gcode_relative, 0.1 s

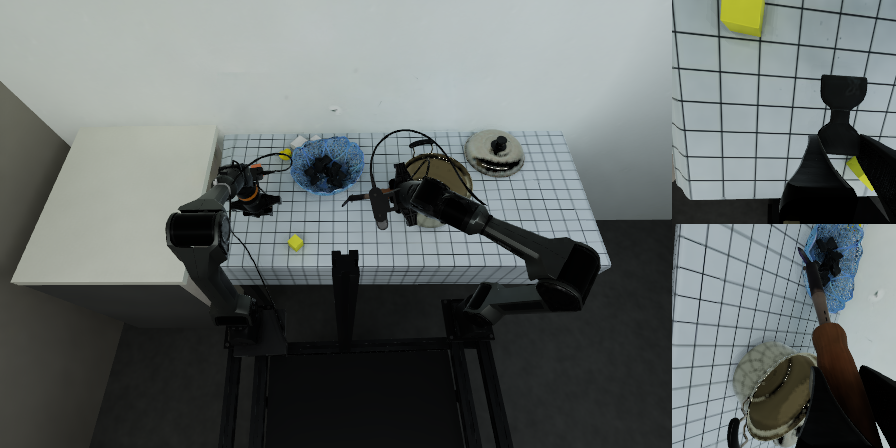R 257 -98 276, 57 16 -81, 78 21 59, 30. L 321 266 91, 13 -12 -98, 5 -99 12, 33. Camera -197 43 1008, 46 1 -89, -3 -100 -2

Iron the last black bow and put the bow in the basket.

T1 G91 G1 X5.5 Y4.5 Z1.6 A0.0 B0.0 C0.7 S0.0
T2 G91 G1 X1.3 Y-10.9 Z1.9 A-0.6 B0.2 C-2.5 S0.0
